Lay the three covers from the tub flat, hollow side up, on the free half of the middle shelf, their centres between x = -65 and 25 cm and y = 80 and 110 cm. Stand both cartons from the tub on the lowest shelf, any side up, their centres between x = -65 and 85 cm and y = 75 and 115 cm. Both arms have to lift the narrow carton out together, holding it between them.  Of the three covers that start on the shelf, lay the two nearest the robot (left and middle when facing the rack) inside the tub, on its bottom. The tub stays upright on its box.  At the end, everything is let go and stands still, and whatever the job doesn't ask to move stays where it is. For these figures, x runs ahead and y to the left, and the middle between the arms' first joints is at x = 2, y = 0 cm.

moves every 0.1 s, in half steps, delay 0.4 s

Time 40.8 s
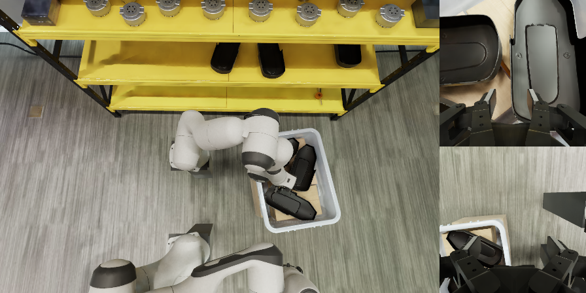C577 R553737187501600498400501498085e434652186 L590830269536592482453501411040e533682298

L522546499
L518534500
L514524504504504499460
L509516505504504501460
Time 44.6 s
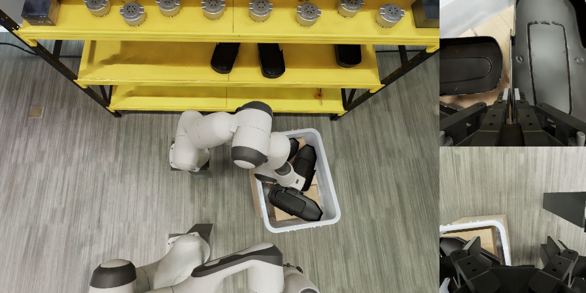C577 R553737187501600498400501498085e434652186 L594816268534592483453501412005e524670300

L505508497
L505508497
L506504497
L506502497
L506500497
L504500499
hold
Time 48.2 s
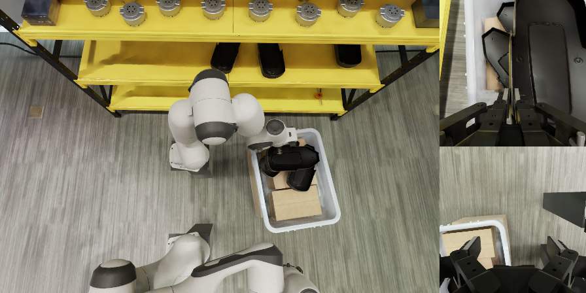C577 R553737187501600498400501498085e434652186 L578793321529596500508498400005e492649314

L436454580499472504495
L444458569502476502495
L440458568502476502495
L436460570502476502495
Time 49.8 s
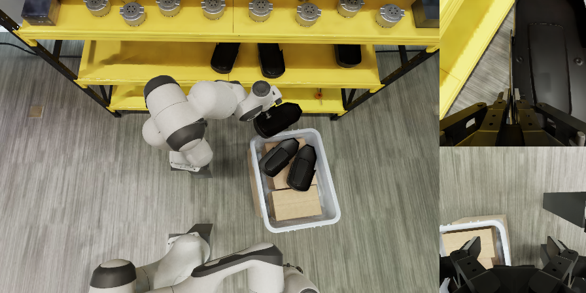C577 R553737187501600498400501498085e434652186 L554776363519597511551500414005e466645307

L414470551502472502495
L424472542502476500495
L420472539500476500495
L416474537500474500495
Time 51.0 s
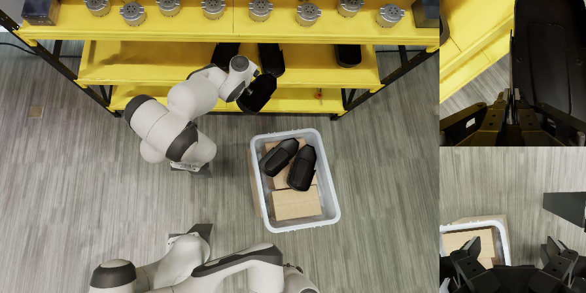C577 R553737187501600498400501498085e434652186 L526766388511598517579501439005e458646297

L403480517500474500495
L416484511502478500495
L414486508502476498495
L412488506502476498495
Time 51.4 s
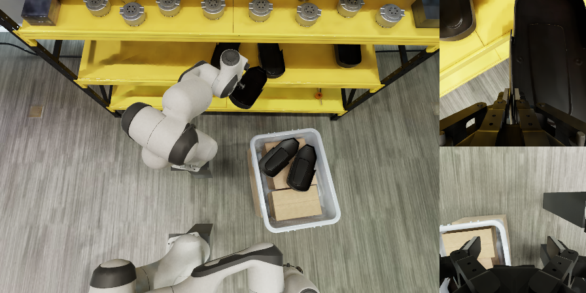C577 R553737187501600498400501498085e434652186 L516764393509598518586502449005e458647293

L402488509502472498495
L417490505502478500495
L415492502502478500495
L413494502502476500495
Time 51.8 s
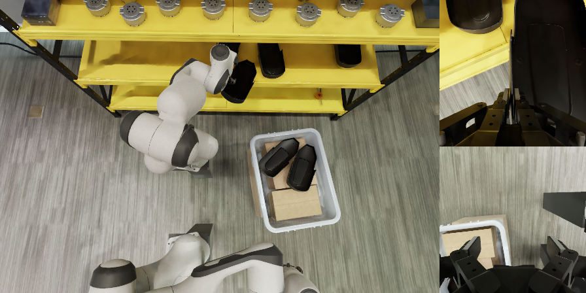C577 R553737187501600498400501498085e434652186 L504762398506598519591502459005e458648290

L405496503502474500495
L419498499502478500495
L417500499504478501495
L417504499506476501495
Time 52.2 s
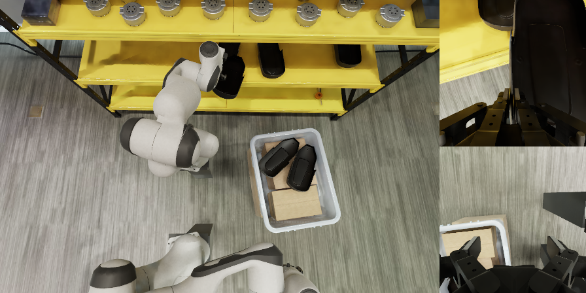C577 R553737187501600498400501498085e434652186 L491761402504598521595503470005e458648288

L409506502506474501495
L423506501506478499495
L421510501508478499495
L419516503508478501495
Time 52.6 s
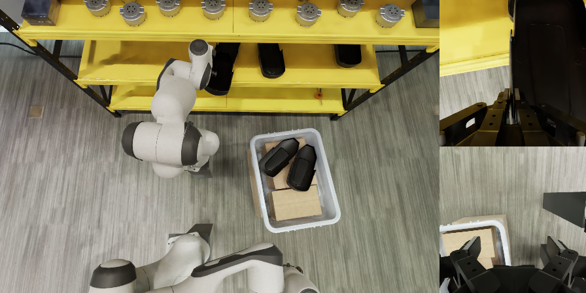C577 R553737187501600498400501498085e434652186 L479761404500598521598504482005e460649287

L412520506508476501495
L427522504506480501495
L425526506506480501495
L421532505508478501495
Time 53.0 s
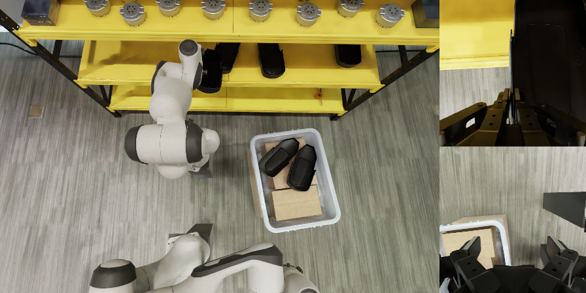C577 R553737187501600498400501498085e434652186 L466762406497597523600505494005e462648287

L412534506508476503495
L427532502506480503495
L425534502506480503495
L423534505508480501495
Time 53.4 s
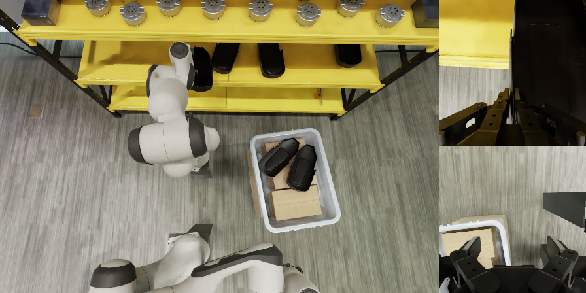C577 R553737187501600498400501498085e434652186 L454763407493596526600506504005e464648289

L412536508508478503495
L426532506506482501495
L422532509506482501495
L419530517506482501495
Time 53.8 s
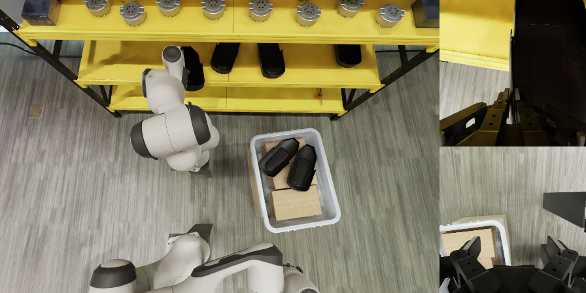C577 R553737187501600498400501498085e434652186 L443767408488595528599508515005e466646295

L410528522508480503495
L423526520506484503495
L420528521506484501495
L420528525506486501495
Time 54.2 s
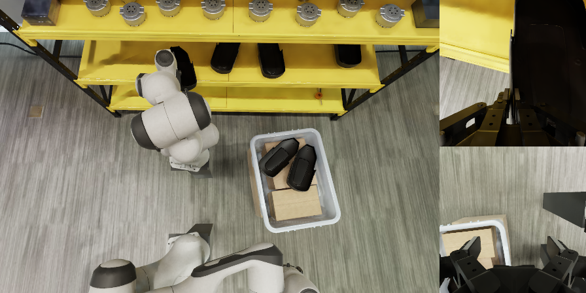C577 R553737187501600498400501498085e434652186 L431771409484594530597508524005e465645303

L411528528508484501495
L424524524506486501495
L420524525506486499495
L417524529506488499495
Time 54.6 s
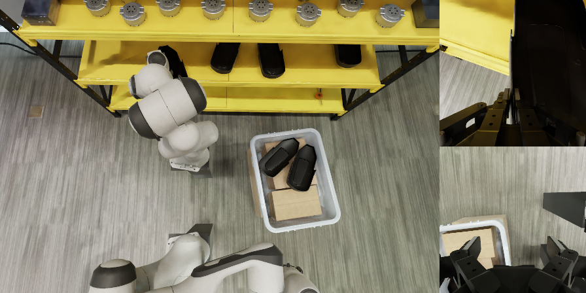C577 R553737187501600498400501498085e434652186 L419774411480593531594509533005e462645313

L409524532508486499495
L423520528506490501495
L421522531506490501495
L419522533506490501495
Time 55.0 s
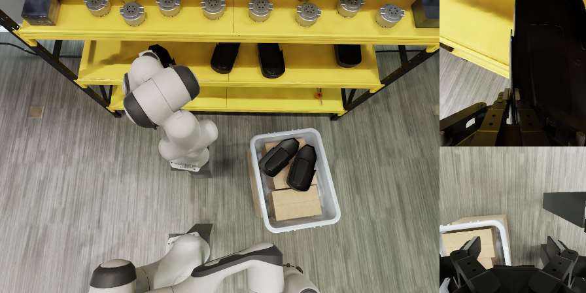C577 R553737187501600498400501498085e434652186 L408777414478592532592508539005e458646322

L408522536508490501495
L421520529506492501495
L417520529506492501495
L415520533506490499495
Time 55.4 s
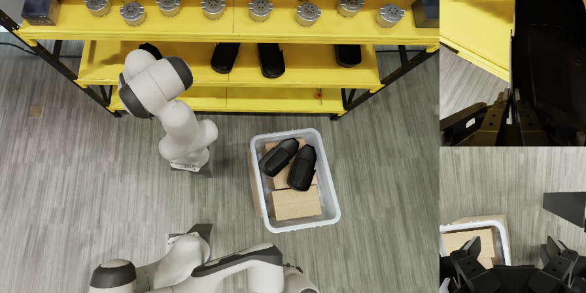C577 R553737187501600498400501498085e434652186 L397780418476591533589507545005e453648330

L410520538508490499495
L423516534508492499495
L420518535508492501495
L418518537508492499495
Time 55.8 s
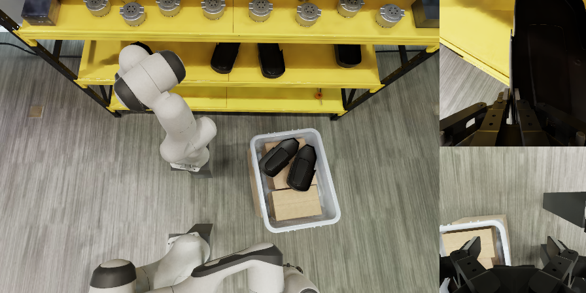C577 R553737187501600498400501498085e434652186 L385783421474591533587507549005e446652337

L412518540508490499495
L424516536508492499495e455534530
L420516535506492499495
L418518537506494499495
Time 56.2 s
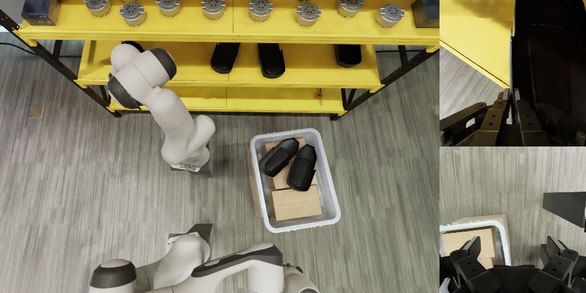C577 R553737187501600498400501498085e434652186 L374785426473590534584505554005e439656341

L414518541506494499495
L425514534504494499495
L420516535504494499495
L420514537505494497495
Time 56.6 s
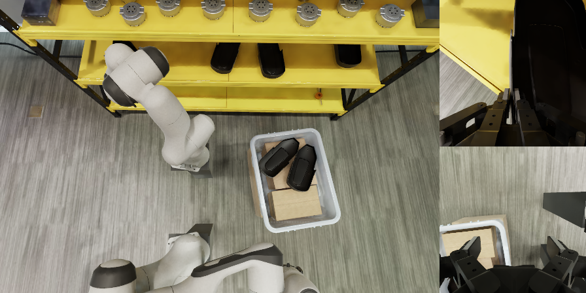C577 R553737187501600498400501498085e434652186 L362788430471589536582503557005e432661346

L422514538506494497495
L437526532505496497495
L458534526
L477540521
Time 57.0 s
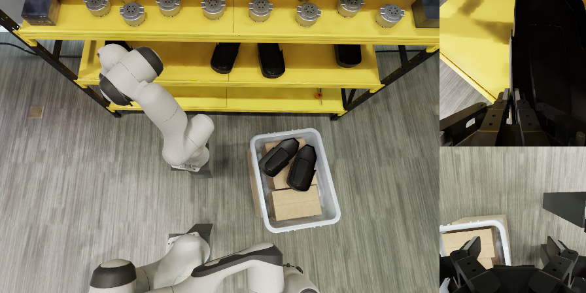C577 R553737187501600498400501498085e434652186 L351790435470588536580502560005e426666349

L487536518
L490522515
L490514513
L491510509
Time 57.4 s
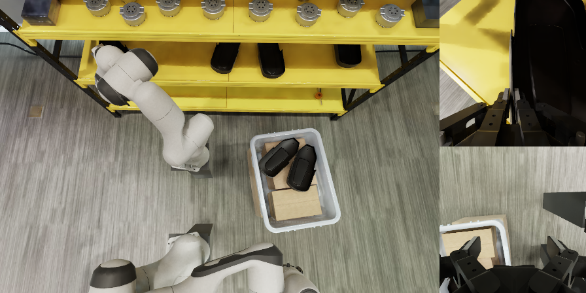C577 R553737187501600498400501498085e434652186 L343794439469588537578501562005e421672352

L493514507
L495518505
L495522505
L495522505
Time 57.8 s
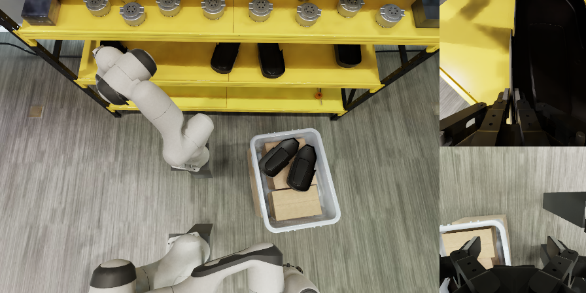C577 R553737187501600498400501498085e434652186 L342798440470588536578501562005e419676354

L497520504
L497518504
L500516502
L500514502
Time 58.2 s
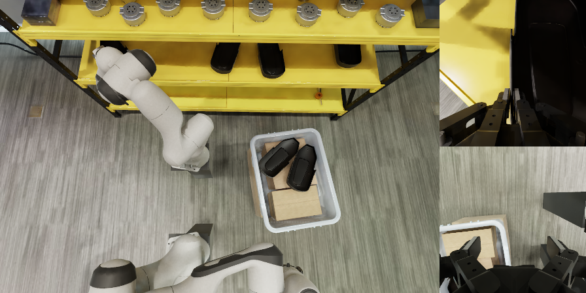C577 R553737187501600498400501498085e434652186 L341799441470588537578501562005e418677355

L500514502
L500514502
L500514500
L502512500
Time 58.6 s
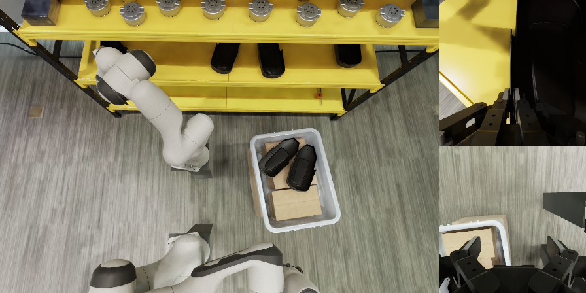C577 R553737187501600498400501498085e434652186 L341800441470588537578501562005e418678355

L502510500
L502510498
L502510498
L502508498
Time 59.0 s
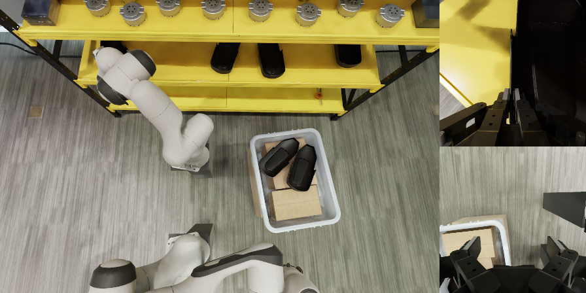C577 R553737187501600498400501498085e434652186 L341800441470588538578500562005e417678355

L502508498
L502508498
L502508498
L502508498
L502508498
L504508499
L502504500500500500523
L500500502500500500523
L500498502500500500522
L497486504500500500510
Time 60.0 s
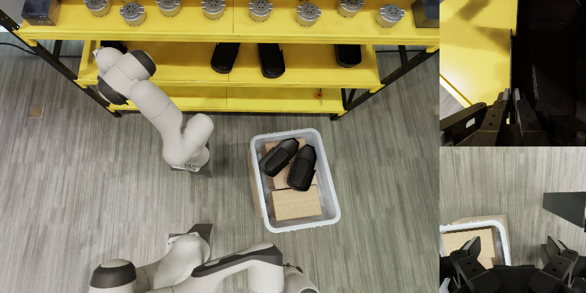C577 R553737187501600498400501498085e434652186 L341800442470588538578500562005e417679355

L496456499504498503500
L499432496505498505500
L508392483507498507500
L518358470509500507500
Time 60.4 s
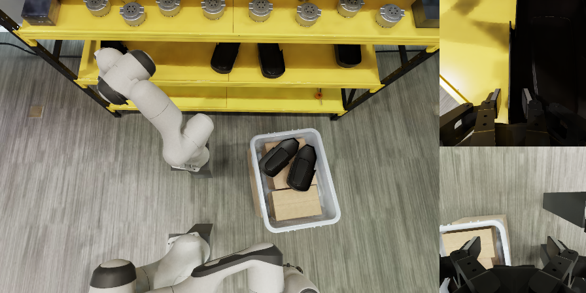C577 R553737187501600498400501498085e434652186 L341803441471588537579500562028e417679356

L549368452505500505500
L578394436
L599426425496500499500
L588452435
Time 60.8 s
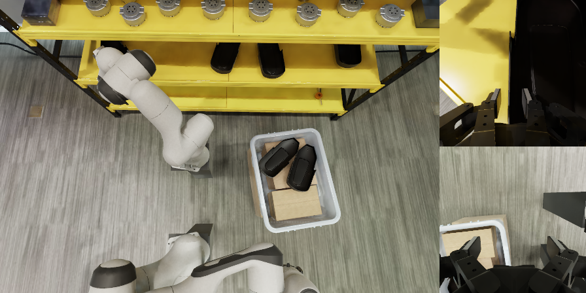C577 R553737187501600498400501498085e434652186 L340799443469586540578500562028e418678355

L589462438496500497500
L591462442
L597462441496498497500
L582462447
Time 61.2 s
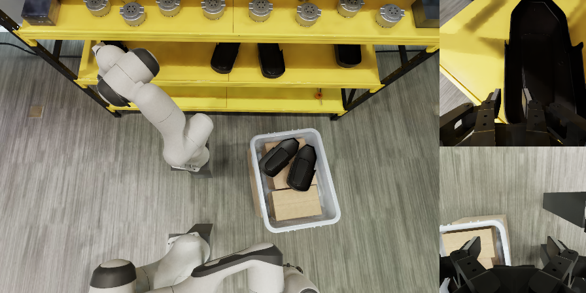C577 R553737187501600498400501498085e434652186 L348787438469586541579500561028e424668349

L586460447496498497500
L587460443498498498500
L595462439497498495500
L580466445
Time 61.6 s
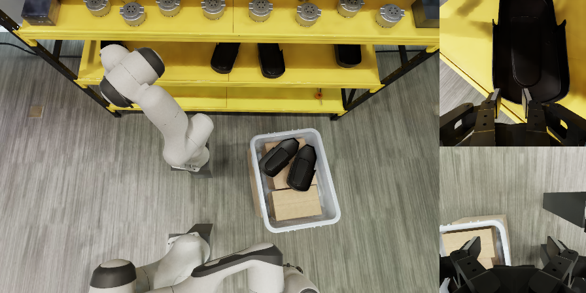C577 R553737187501600498400501498085e434652186 L359786433471587540581500559028e430662346

L584468445497496495500
L588470446496498497500
L600474445497498495500
L584474451
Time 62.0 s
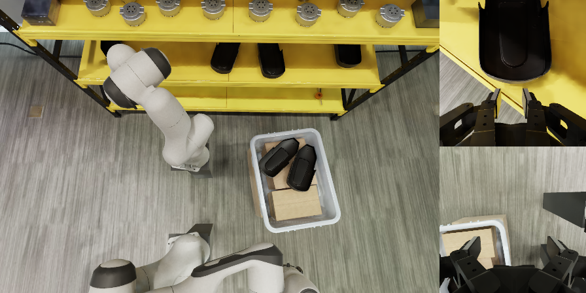C577 R553737187501600498400501498085e434652186 L370785428473588538582500557028e436658342

L586476449496498497500
L588478448496500497500
L596482445494502497500
L580480450
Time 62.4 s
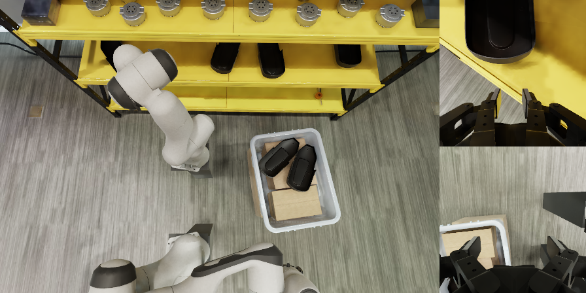C577 R553737187501600498400501498085e434652186 L381785424476590537583500555028e441654339

L582484451494500497500
L585488451495502495500
L594494448493504495500
L577492452493502495500
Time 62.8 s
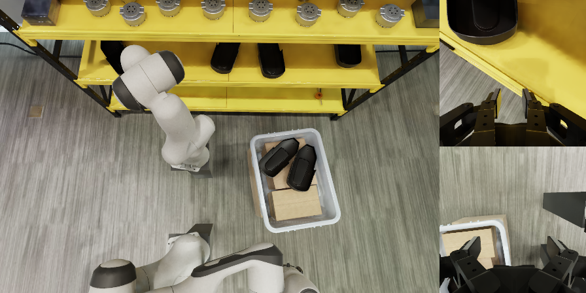C577 R553737187501600498400501498085e434652186 L393786420479591535585500552028e447651337

L581496455493504495500
L585498455491504495500
L595504455491506495500
L580500459493504495500
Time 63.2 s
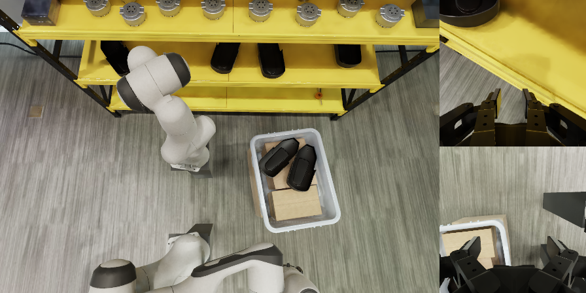C577 R553737187501600498400501498085e434652186 L404788416482593533587500549028e451650335

L580504459491506495500
L580510459489508494500
L588516460489510494500
L572510463491506495500
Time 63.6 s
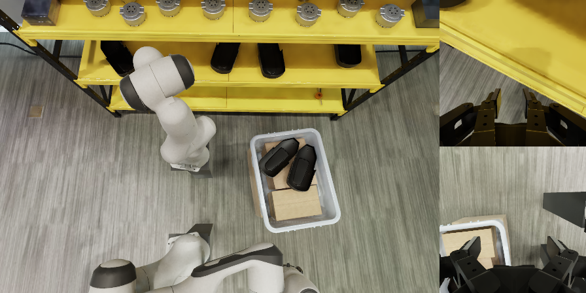C577 R553737187501600498400501498085e434652186 L415792413486595530590499544028e454649334

L574514464491506495500
L576520464489508494500
L586528463487512494500
L569524467488508496500
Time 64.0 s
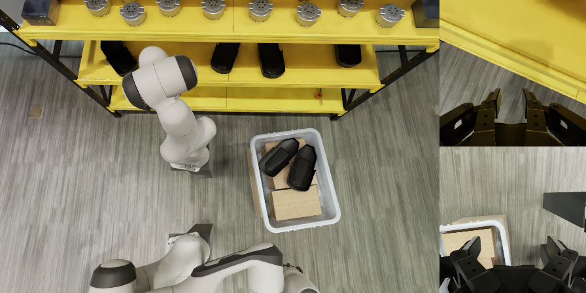C577 R553737187501600498400501498085e434652186 L426796410491596526593499537028e456649334

L573528468488508496500
L575530466488510496500
L582532463488514496500
L565526467490510497500
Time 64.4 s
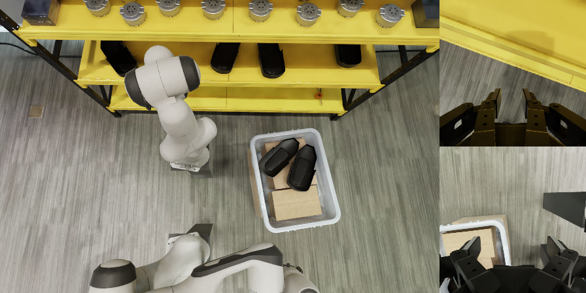C577 R553737187501600498400501498085e434652186 L437799407495598522595498531028e458649336

L565524465490510499500
L571524465492512499500
L582524463492514499500
L567518467494510499500
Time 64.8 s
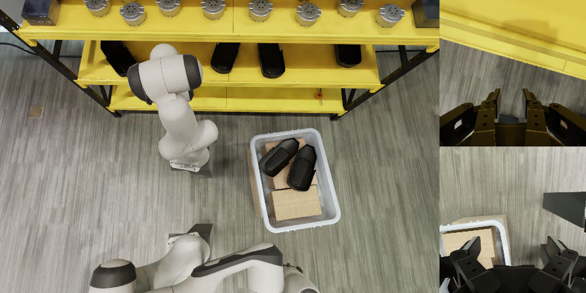C577 R553737187501600498400501498085e434652186 L449804404499599517597497524028e459650339

L567518465494510499505
L568518463494512501505
L576518460494514501500
L561514466496510501500
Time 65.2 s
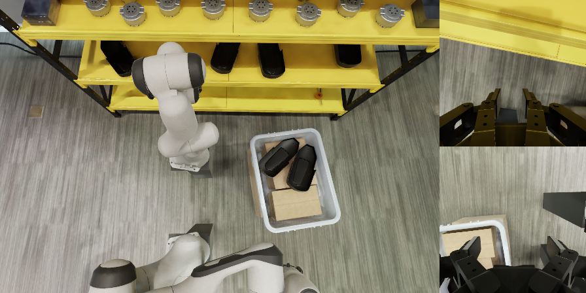C577 R553737187501600498400501498085e434652186 L460809401502599512599496516028e461651343

L565512465496510501500
L568512463496510501500
L576512460496512501500
L561508466498508502500
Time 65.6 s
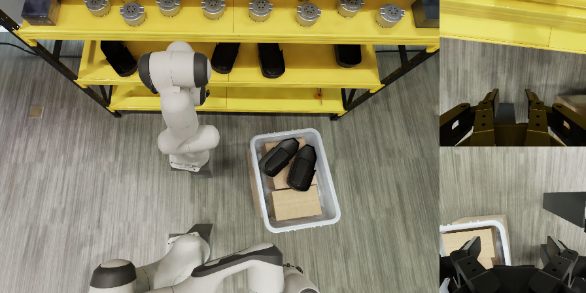C577 R553737187501600498400501498085e434652186 L471812398503600508600496507033e465653346

L563508466500508502500
L563506464499510504500
L572506462497510504500
L559504468497506504500
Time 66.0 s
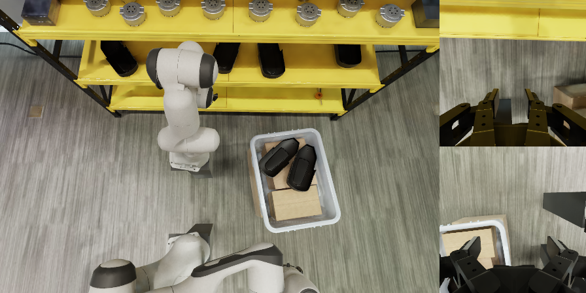C577 R553737187501600498400501498085e434652186 L482815394504600505600497498033e471654348

L563502468500508502500
L565502469499508504500
L573502468499510504500e565502471
L560500472499506504500
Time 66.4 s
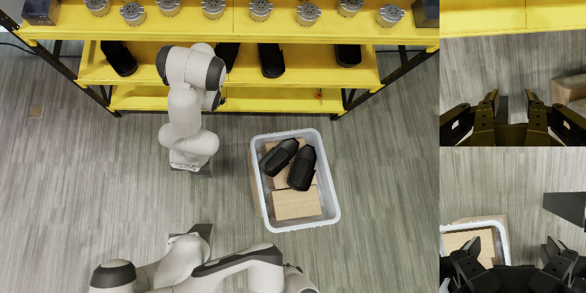C577 R553737187501600498400501498085e434652186 L493817389503600503599497490033e478655349

L567500469499510504506
L569502467499514504506
L573502468499514504505
L556500473497508504500
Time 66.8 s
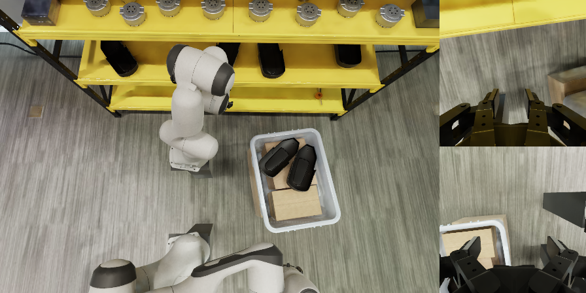C577 R553737187501600498400501498085e434652186 L504818385502600503599499483033e485656347

L561500470497506504500
L565500467499508504500
L574500462501510504500
L561500468501506504500
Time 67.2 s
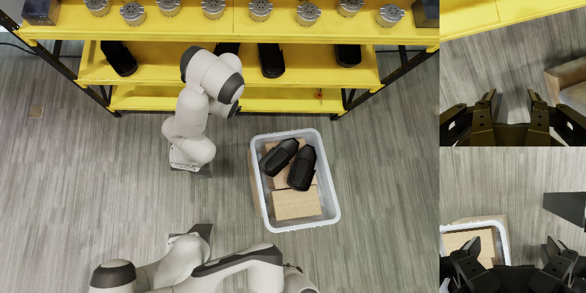C577 R553737187501600498400501498085e434652186 L515819380501600503596500473039e494657343

L563502464502506502500
L564504462502506502500
L570504461502508502500
L555502469
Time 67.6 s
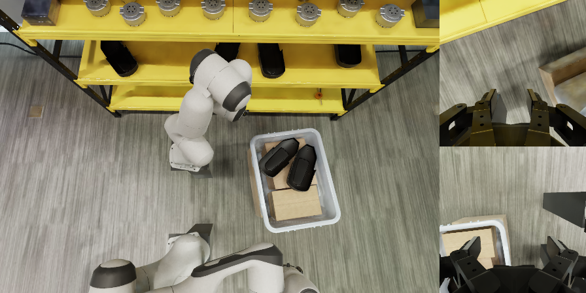C577 R553737187501600498400501498085e434652186 L526819375500600504594501465039e500658339

L559504466504504501500
L562504462506506501500
L571506457508508499500
L557504466506504499500
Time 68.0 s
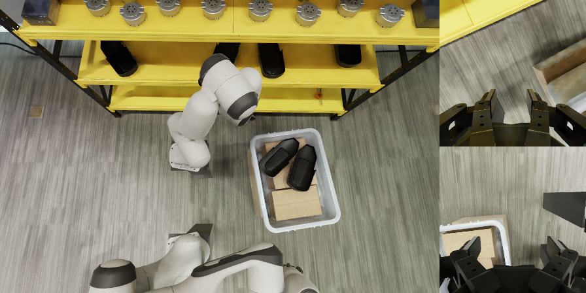C577 R553737187501600498400501498085e434652186 L536821370500600505591502458039e506659334

L560506462508504497500
L562508462511504495500
L568508459515504494500
L555506465513502496500
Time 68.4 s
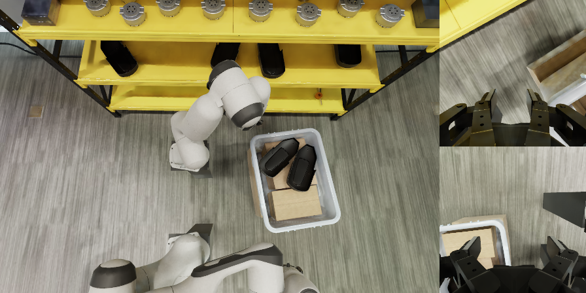C577 R553737187501600498400501498085e434652186 L546822363500600507588503452039e512662329

L556508459515502494500
L557510455516504490500
L563512450518504488500
L548508460516502490500
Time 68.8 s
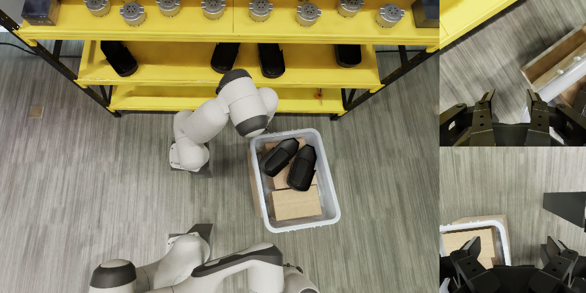C577 R553737187501600498400501498085e434652186 L556824357503599511585504447039e518665322

L545510452516504488500
L542510445518506486500
L543512435520508485500
L533508448516504486500
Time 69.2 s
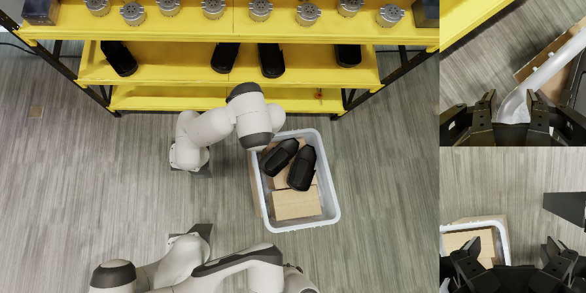C577 R553737187501600498400501498085e434652186 L564827349507598518582504442039e524669313

L525510439516506484500
L515510435515508482500
L509508435515510482500e504538424
L504506440512508484500
